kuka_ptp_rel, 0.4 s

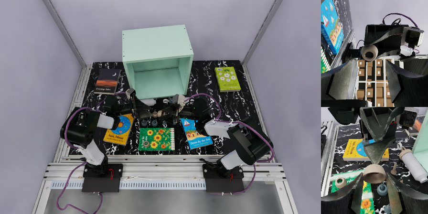R joints 32 86 29 55 -48 -1, 246 3 180, 16 99 -2, 99 -16 -3, 37. L joints -14 98 28 67 64 -89, 263 65 176, 21 -98 -2, 3 -1 100, 57. Camera -170 -14 957, 51 3 -86, 1 -100 -2

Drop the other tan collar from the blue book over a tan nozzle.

R: PTP_REL {A1 -0.20, A2 -0.13, A3 -0.06, A4 -0.07, A5 -0.20, A6 -0.01}
R: GRIP(24.1)
L: PTP_REL {A1 -0.09, A2 -0.04, A3 -0.03, A4 0.01, A5 -0.09, A6 0.00}
L: GRIP(57.6)
